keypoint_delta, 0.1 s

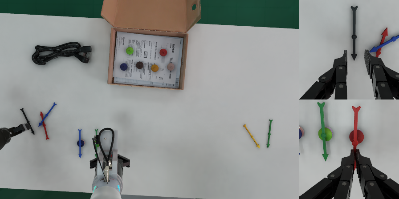R -128 791 -235, -12 99 3, 99 12 -1, 3. L -411 787 -154, 0 100 0, 91 0 41, 26. Camera 835, 0 100 -7, 100 0 0

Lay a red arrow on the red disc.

R501512500503501501494500501 L500500500496500499504500502
